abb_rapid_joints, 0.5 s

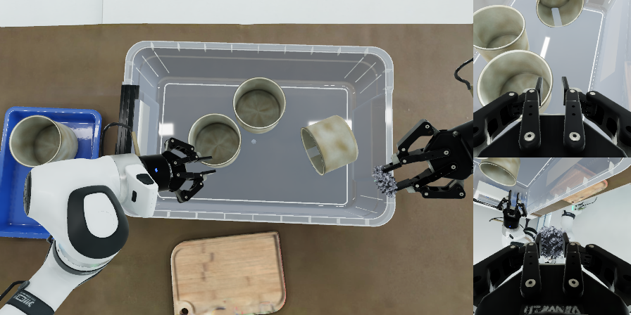R joints -5 9 -5 -100 53 71 44, 494 -257 304, -36 81 -46, -85 -49 -19, 33. L joints -2 3 -28 -127 -70 144 104, 531 67 134, 18 -72 -67, -97 -25 2, 28. Camera 467 -14 861, 11 2 -99, 0 -100 -2
T_ROB_R: MoveAbsJ [-4.8,8.8,-5.4,-99.9,52.9,71.2,43.9], vmax, fine, tool0;
T_ROB_R: g_MoveTo 33.1;
T_ROB_L: MoveAbsJ [-2.0,3.3,-28.3,-127.3,-69.7,143.9,103.8], vmax, fine, tool0;
T_ROB_L: g_MoveTo 28.1;

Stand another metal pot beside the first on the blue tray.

T_ROB_R: g_MoveTo 0.0;
T_ROB_L: MoveAbsJ [-2.6,6.0,-29.0,-125.9,-73.6,145.8,107.5], vmax, fine, tool0;
T_ROB_L: g_MoveTo 28.4;
